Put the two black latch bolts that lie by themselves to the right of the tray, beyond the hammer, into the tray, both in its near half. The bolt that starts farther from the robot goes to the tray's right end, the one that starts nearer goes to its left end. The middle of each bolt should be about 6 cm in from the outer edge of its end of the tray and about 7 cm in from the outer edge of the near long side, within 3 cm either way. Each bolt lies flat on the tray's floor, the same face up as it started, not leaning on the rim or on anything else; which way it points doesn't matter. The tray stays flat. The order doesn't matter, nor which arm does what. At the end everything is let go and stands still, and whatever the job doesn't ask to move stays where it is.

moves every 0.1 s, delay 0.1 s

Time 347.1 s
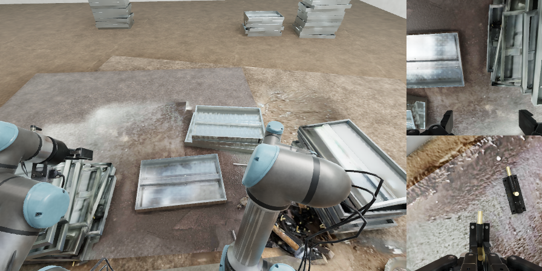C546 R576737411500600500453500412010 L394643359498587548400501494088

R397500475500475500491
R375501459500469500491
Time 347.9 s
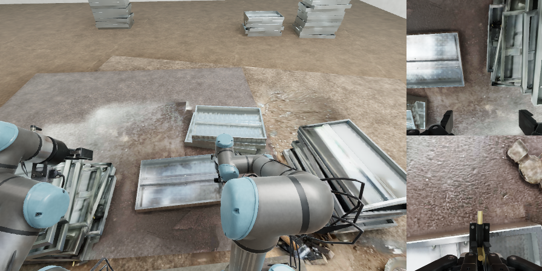C546 R521737389500600500501500400010 L394643359498587548400501494088

R466501473500489500491
R482501485500494500491
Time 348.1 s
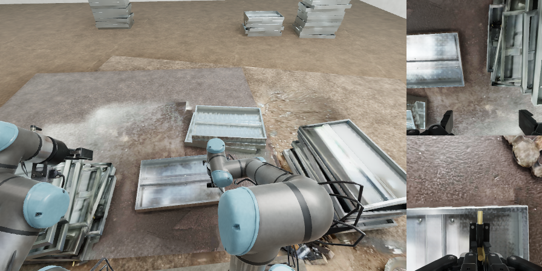C546 R514737384500600500508500400010 L394643359498587548400501494088

R492501492
R496501496
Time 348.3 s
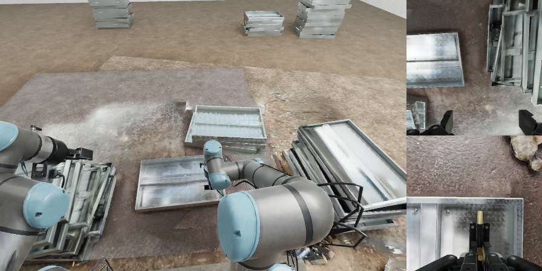C546 R512737383500600500510500401010 L394643359498587548400501494088

R499501498
hold
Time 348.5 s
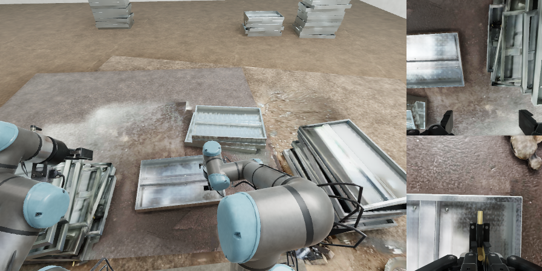C546 R512738382500600500511500401010 L394643359498587548400501494088

hold
hold
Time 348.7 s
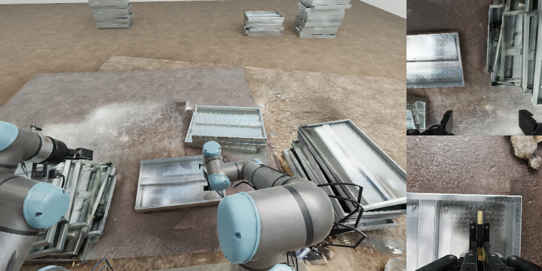C546 R512738382500600500511500401010 L394643359498587548400501494088

hold
R501505501
R501510502
R501514502
R501518502
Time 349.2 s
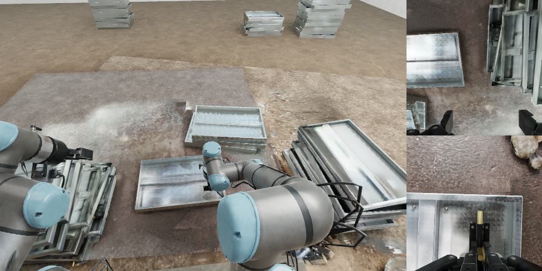C546 R512739383500600500511500401010 L394643359498587548400501494088

R501520502
R501521501
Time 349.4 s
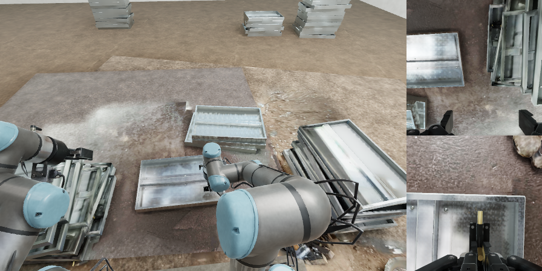C546 R512741383500600500511500401010 L394643359498587548400501494088

R501521501
R501522500
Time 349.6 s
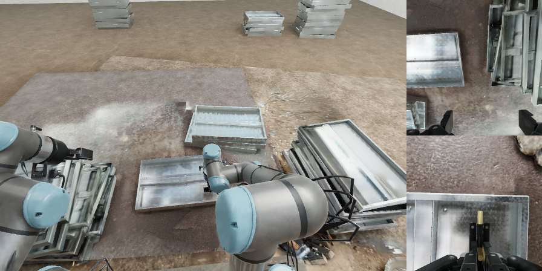C546 R512743383500600500511500401010 L394643359498587548400501494088

R501520500
R501518500
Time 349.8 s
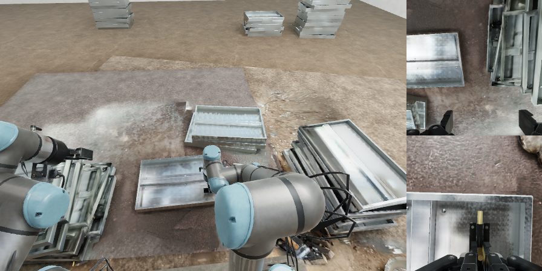C546 R512746383500600500511500401010 L394643359498587548400501494088

R501514500
R500511500
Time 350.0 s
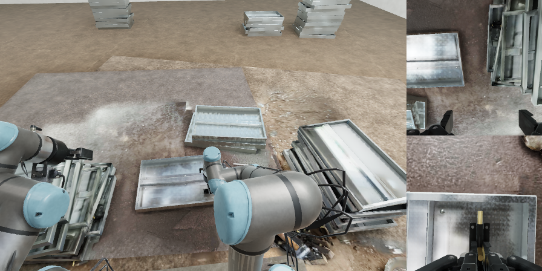C546 R512748383500600500511500401010 L394643359498587548400501494088

R500508500499500500537
R500506500499500500537
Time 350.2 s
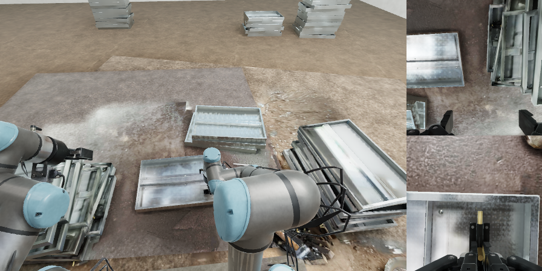C546 R512749383500600500511500401010 L394643359498587548400501494088

R500503500500500500537
R500501500500501500537
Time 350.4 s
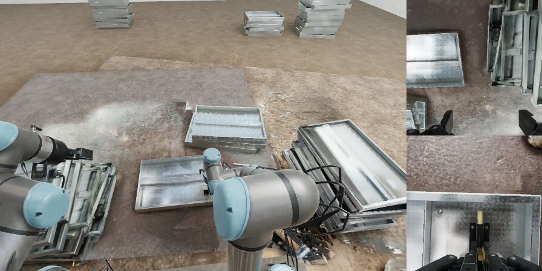C546 R512749383500600500511500401021 L394643359498587548400501494088

R500494500500501501526
R500489500500501500511
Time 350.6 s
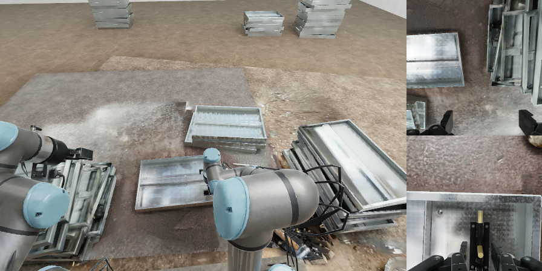C546 R512749383500600500511500401047 L394643359498587548400501494088

R500483500
R500479500
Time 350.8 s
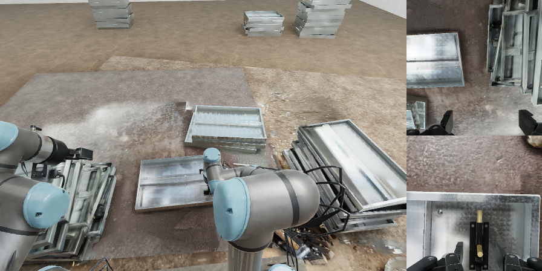C546 R512748383500600500511500401047 L394643359498587548400501494088

R500476501
R500475501
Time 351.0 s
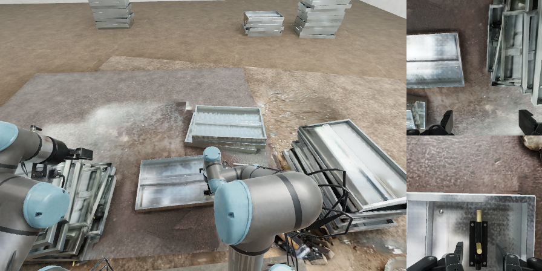C546 R512745383500600500510500401047 L394643359498587548400501494088

R500475501
R500475501
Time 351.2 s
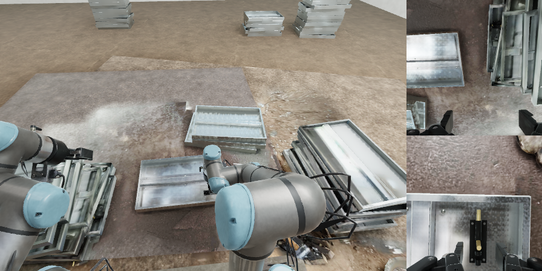C546 R512743383500600500510500401047 L394643359498587548400501494088

R500481501
R500486501
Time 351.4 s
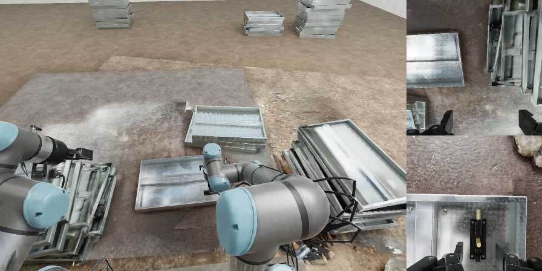C546 R512740383500600500510500401047 L394643359498587548400501494088

R500492501
R500495501
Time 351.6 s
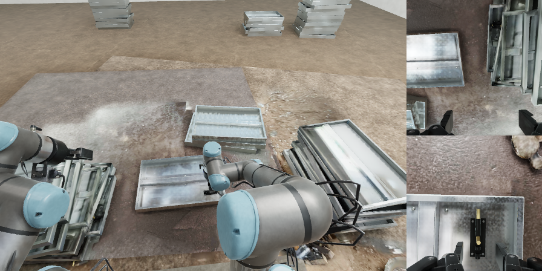C546 R512738383500600500510500401047 L394643359498587548400501494088

R500497500
hold
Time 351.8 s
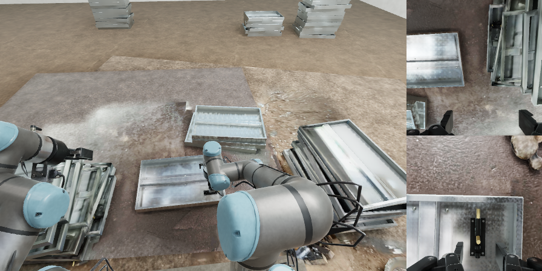C546 R512738383500600500510500401047 L394643359498587548400501494088

hold
hold
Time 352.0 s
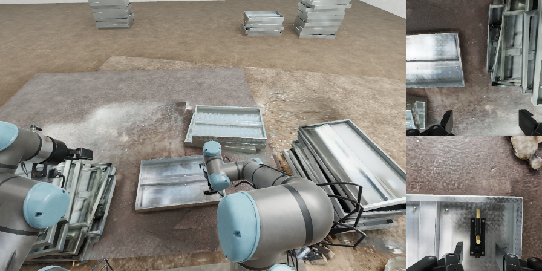C546 R512738383500600500510500401047 L394643359498587548400501494088

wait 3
R506501503
R523501509500503500500
R550502517500506500500
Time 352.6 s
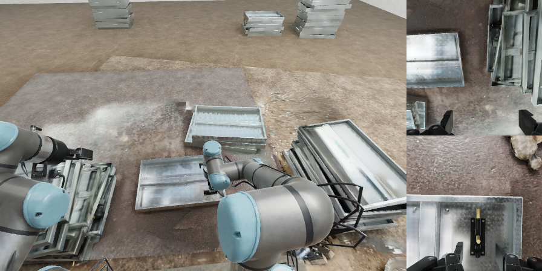C546 R513737383500600500510500400047 L394643359498587548400501494088

R581502524500510501500
R611503526500514501500
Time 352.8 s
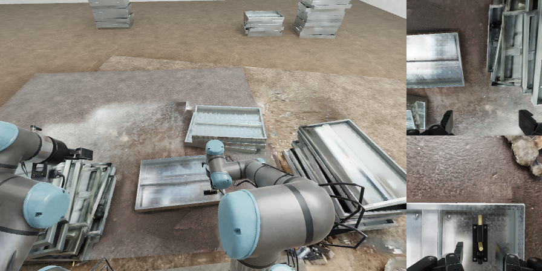C546 R519738386500600500507500400047 L394643359498587548400501494088

R635503523500517501500
R610502516500514500500
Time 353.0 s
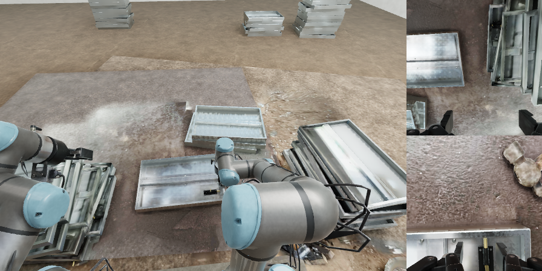C546 R533738390500600500501500400047 L394643359498587548400501494088

R620502508500515500500
R625502499500516500500
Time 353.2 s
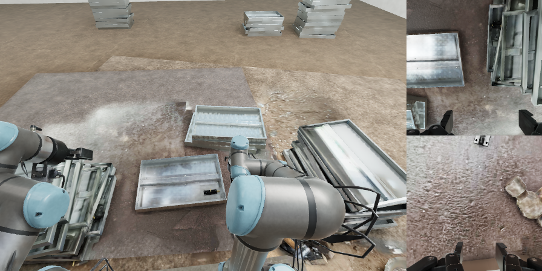C546 R548738392500600500494500400047 L394643359498587548400501494088

R633503491500517500500
R605502490500513500500
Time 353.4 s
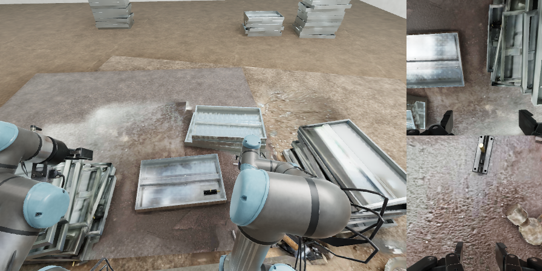C546 R563738392500600500488500401047 L394643359498587548400501494088

R598503484500512500500
R584502481500511500500
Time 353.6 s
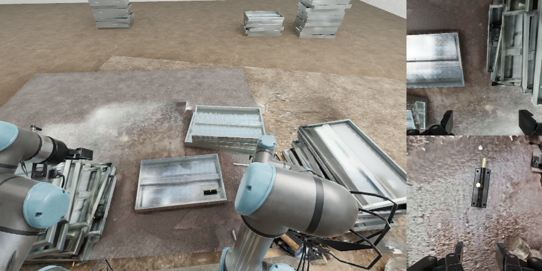C546 R577738391500600500482500402047 L394643359498587548400501494088

R567502483500509500500
R547501486500506500500
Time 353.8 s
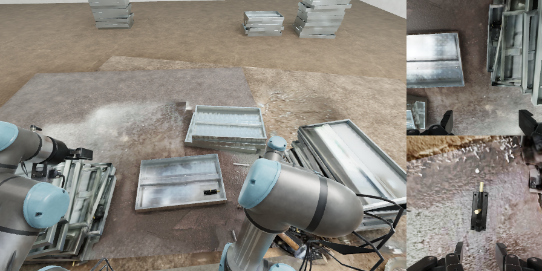C546 R586739389500600500477500403047 L394643359498587548400501494088

R528501491500504500500
R515501495
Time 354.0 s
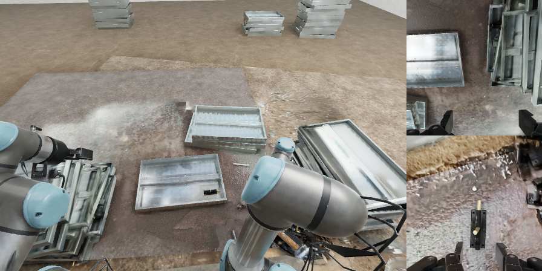C546 R592739388500600500475500403047 L394643359498587548400501494088

R507501497
R503501498
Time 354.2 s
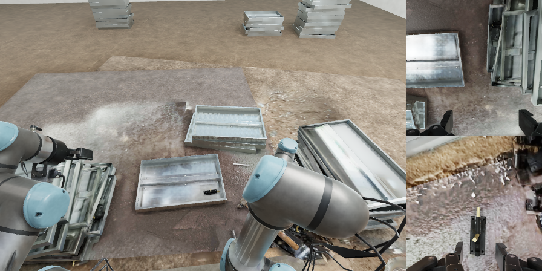C546 R593739387500600500474500403047 L394643359498587548400501494088

R502501499
hold
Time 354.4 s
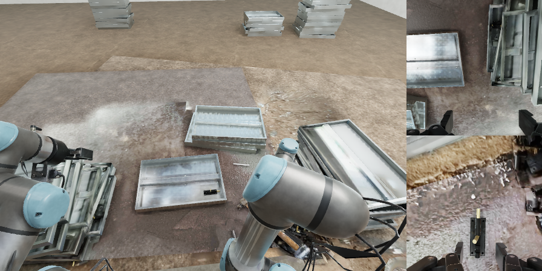C546 R593739387500600500474500403047 L394643359498587548400501494088

hold
hold
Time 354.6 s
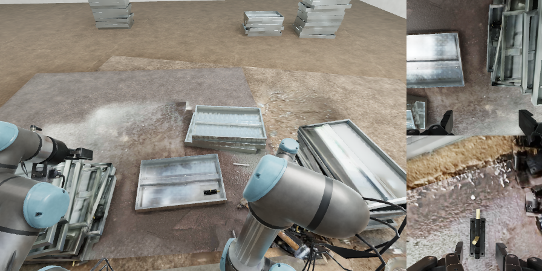C546 R594739387500600500474500403047 L394643359498587548400501494088

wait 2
R499506500
R499511500
R499516500
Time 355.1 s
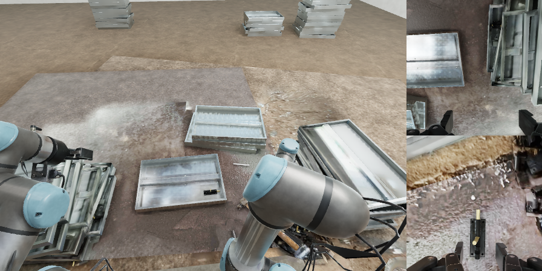C546 R594739387500600500474500403047 L394643359498587548400501494088

R499519500
R499521500
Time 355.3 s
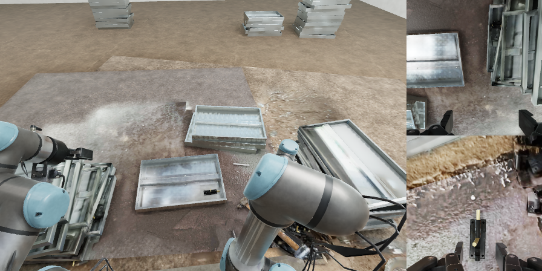C546 R594741387500600500474500403047 L394643359498587548400501494088

R499522500
R499522500
